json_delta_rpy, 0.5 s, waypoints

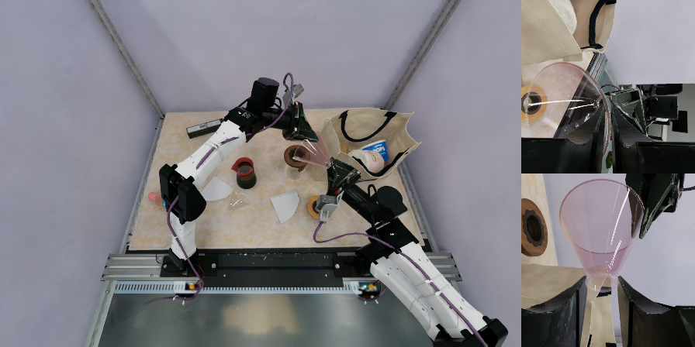R 255 -171 274, 74 67 2, 8 -12 99, 31. L 324 -120 325, 2 -96 -28, -37 -27 89, 6. Camera -106 20 854, 50 3 -87, 1 -100 -3

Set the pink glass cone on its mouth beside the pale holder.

{"right": {"position": {"x": -0.5, "y": 0.3, "z": -0.8}, "rotation": {"roll": 0.2, "pitch": 0.1, "yaw": 0.4}, "grip": 0.00}, "left": {"position": {"x": 2.0, "y": 1.1, "z": 2.0}, "rotation": {"roll": -0.2, "pitch": -0.1, "yaw": -0.1}, "grip": 0.35}}
